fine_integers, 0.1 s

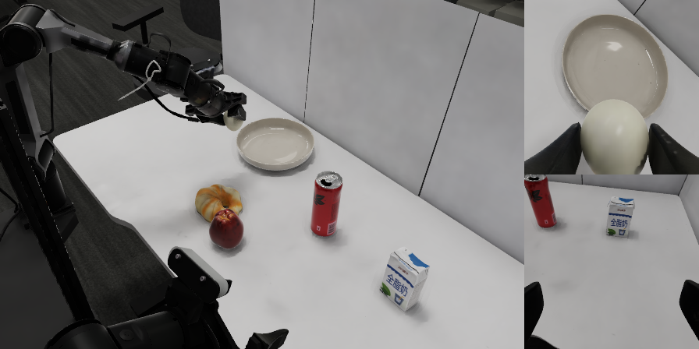R 112 -302 247, 88 5 -48, 9 -99 6, 100. L 406 171 175, 65 9 -75, 56 -73 39, 46. Camera -78 -580 764, 46 61 -65, 80 -60 0
11157,-30181,24673,26891,1712,16012,10000,40591,17131,17503,25809,10580,10127,4583

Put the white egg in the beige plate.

11159,-30182,24676,26889,1712,16013,10000,46093,19553,16324,27487,8500,10171,4142
